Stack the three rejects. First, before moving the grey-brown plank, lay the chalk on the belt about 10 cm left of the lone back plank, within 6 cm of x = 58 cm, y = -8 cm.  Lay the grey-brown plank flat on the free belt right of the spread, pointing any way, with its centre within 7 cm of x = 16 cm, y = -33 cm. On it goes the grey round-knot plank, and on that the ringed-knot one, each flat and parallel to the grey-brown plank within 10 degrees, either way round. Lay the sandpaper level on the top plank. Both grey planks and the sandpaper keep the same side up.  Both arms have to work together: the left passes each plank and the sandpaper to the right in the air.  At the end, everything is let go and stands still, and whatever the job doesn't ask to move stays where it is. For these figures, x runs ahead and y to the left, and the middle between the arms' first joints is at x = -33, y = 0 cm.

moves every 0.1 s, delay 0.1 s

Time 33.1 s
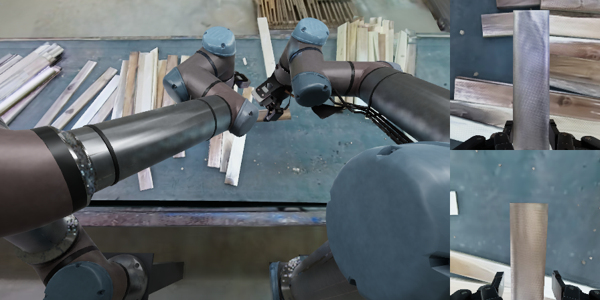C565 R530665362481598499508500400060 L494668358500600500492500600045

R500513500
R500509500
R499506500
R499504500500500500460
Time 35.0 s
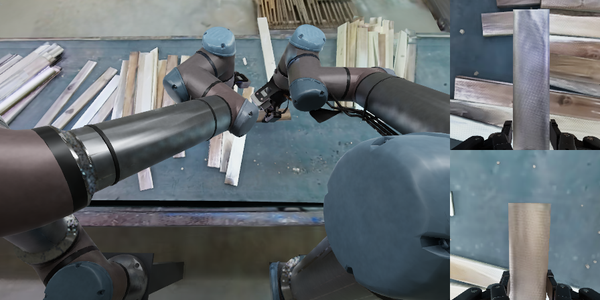C565 R530669362481598499507500400045 L494668358501600500492500600054

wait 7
L500497500
L500494500
L500492500
L500491501
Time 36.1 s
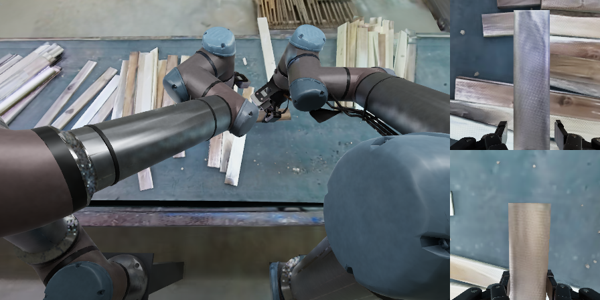C565 R530669361481598499507500400045 L494668358501600500492500600060

L501490501
L501491501
L501491501
L501492501
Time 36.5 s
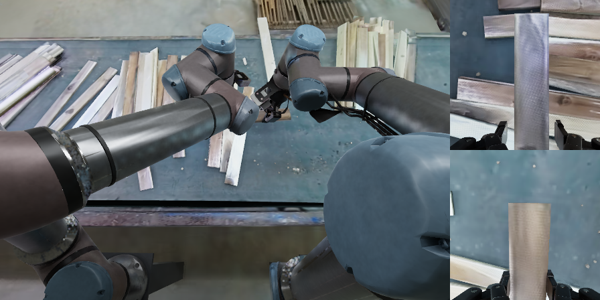C565 R530669361481598499507500400045 L494666358501600500492500600060

L501492501
L501493501
L501493501
L501493501
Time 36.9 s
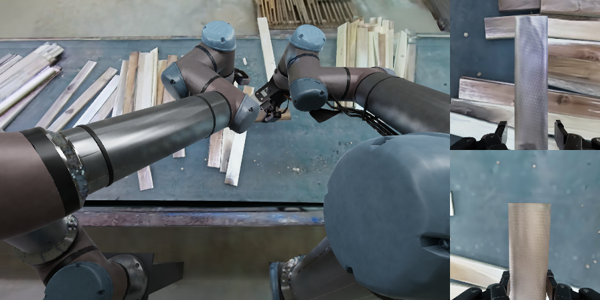C565 R530669361481598499507500400045 L494664358501600500492500600060

L501494501
L501495501
L501495501
L500495501
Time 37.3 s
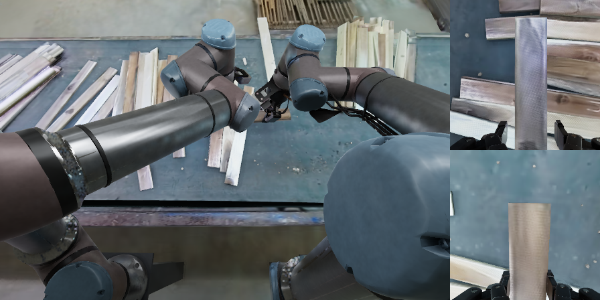C565 R530669361481598499507500400045 L494663358501600500492500600060

L500495501
L500495501
L500495501
L500495500
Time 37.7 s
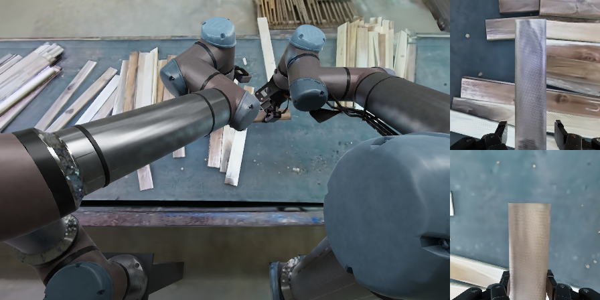C565 R530669361481598499507500400045 L494662358501600500492500600060

L501496500
L501496500
L501497501
L501498501
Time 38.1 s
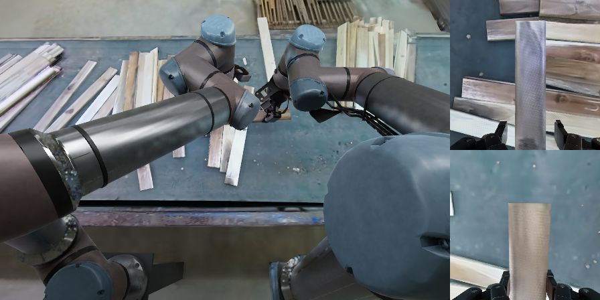C565 R530669361481598499507500400045 L494661358501600500492500600060

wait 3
R509502502
R533507506500499500490
R569514509499498499490
R609522510499497499490
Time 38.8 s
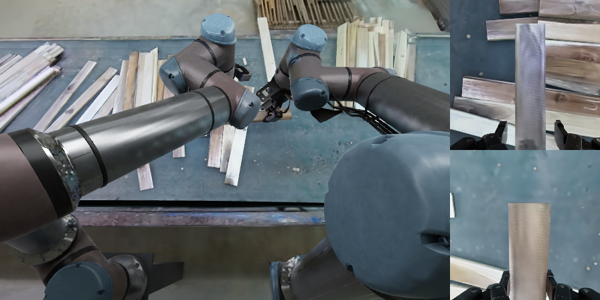C565 R533669362481598499508501400045 L494661358501600500492500600060

R643530504499495500490
R620525500499496500490
R633528490499495501490
R638529479499495501490
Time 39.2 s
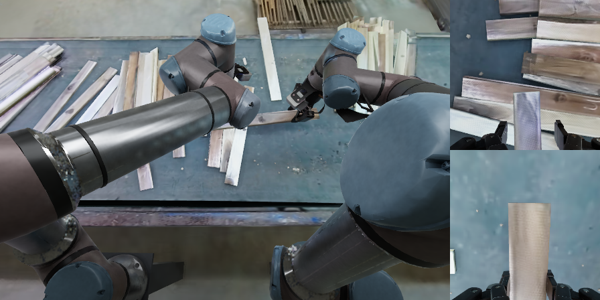C565 R561674365481598498511500401045 L494661359501600500492500600060

R609523480499496501490
R611524472499496502490
R599522469500496502490
R582519471500497502490
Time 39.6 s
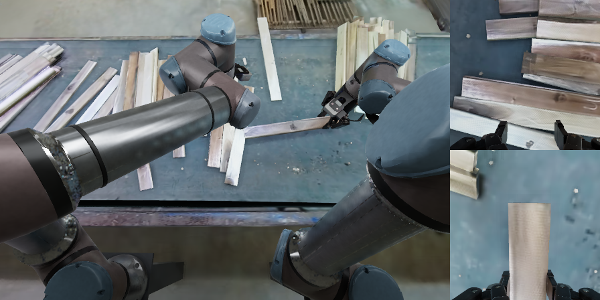C565 R590680361481598497515500401045 L494660359501600500492500600060

R558514477
R535509485
R519506491
R509504495
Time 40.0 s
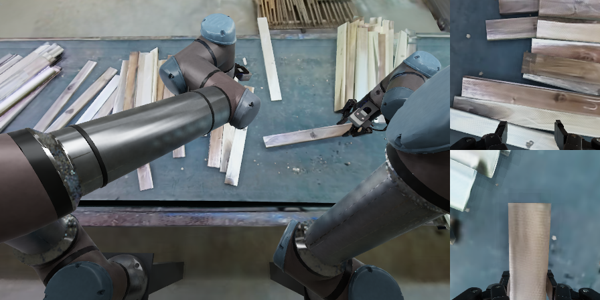C565 R606683355480598497517500401045 L494661359501600500492500600060

R504503497
R502502497
R500501498
hold
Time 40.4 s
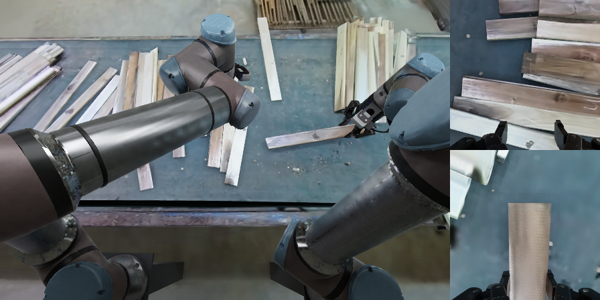C565 R608684354479598497517500401045 L494661359501600500492500600060

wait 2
L495501504500498500500
L480502516500495500500
L457505535500489500500
L428507555500482500500
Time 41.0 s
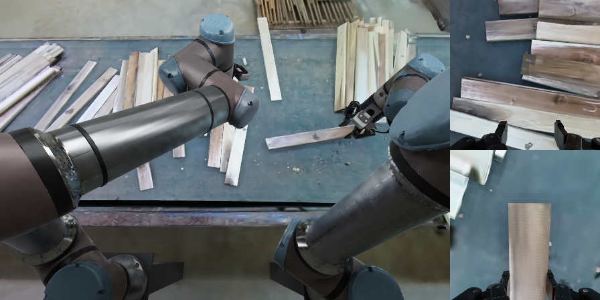C565 R608684354479598497517500401045 L492661360501600500491500600060

L395510573500476500500
L410509561500479500500
L384511567500475500500
L411509549500482500500
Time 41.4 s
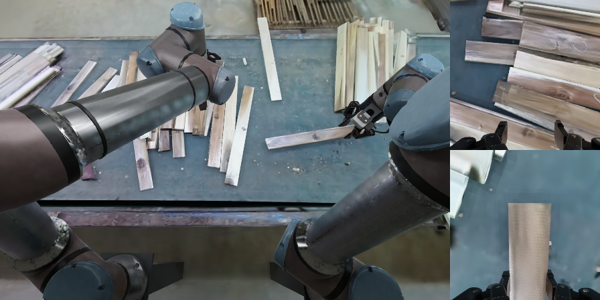C565 R607684354479598496517500401045 L472663374501600500474500597060

L379512555500476500500
L405509540500482500500
L369513544500476500500
L397510532500481500500
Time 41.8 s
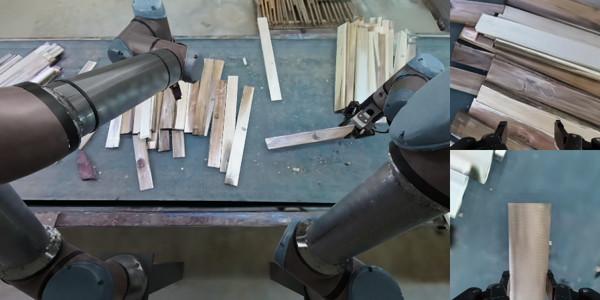C565 R607684354479598496517500401045 L447666387500600500457500591060

L361514532500475500500
L392511523500481500500
L357515519500475500500
L389512512500481500500
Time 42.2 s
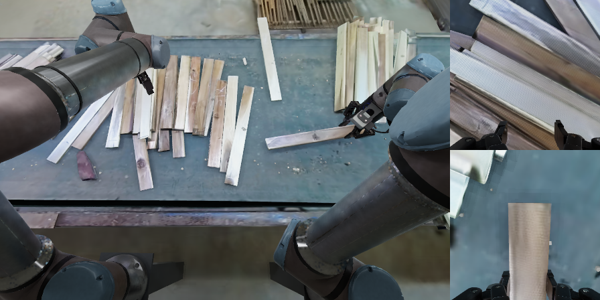C565 R607684354479598497517500401045 L418669394500600500442500581060

L359515505500476500500
L392512501500482500500
L367515493500478500500
L400511493500483500500
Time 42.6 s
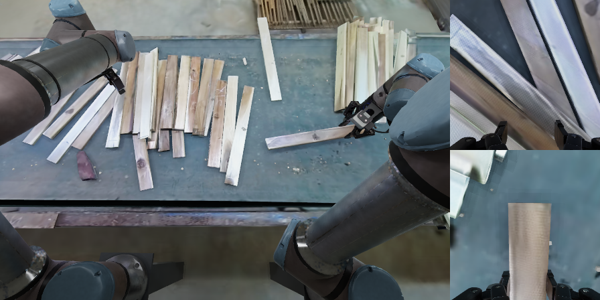C565 R607684354479598497517500401045 L388672396500600500428501569060

L382513485500481500500
L378514478500480500500
L402511481500484500500
L408511478500485500500
